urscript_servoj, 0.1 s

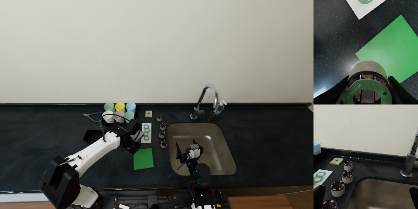R joints 1 8 3 2 -9 -4, 249 -219 185, 98 18 -6, 18 -98 6, 96. L joints -33 90 66 -55 2 6, 262 75 107, 14 -14 -98, -63 -78 2, 46. Camera -42 -38 849, 66 -3 -75, -2 -100 2
servoj([0.0256, 0.1335, 0.0496, 0.0422, -0.1570, -0.0714]) # right
rq_move(0) # right
servoj([-0.5701, 1.5626, 1.1564, -0.9646, 0.0330, 0.1019]) # left
rq_move(133) # left

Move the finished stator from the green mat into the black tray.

servoj([0.0629, 0.3231, 0.1454, 0.0791, -0.2364, -0.1337]) # right
rq_move(3) # right
servoj([-0.4288, 1.5414, 1.2046, -0.9915, 0.1126, 0.4327]) # left
rq_move(188) # left
